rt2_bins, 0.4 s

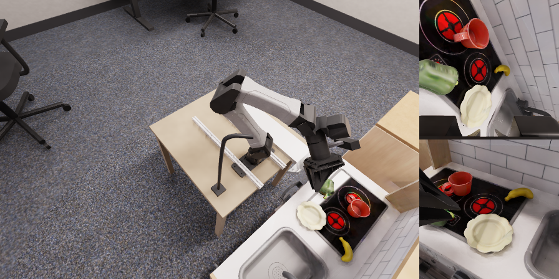R 237 8 96, 77 -21 -61, 48 -45 76, 19. Camera 222 -416 743, -44 35 -83, 62 78 0

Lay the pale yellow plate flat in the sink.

0 121 127 117 108 130 139 187
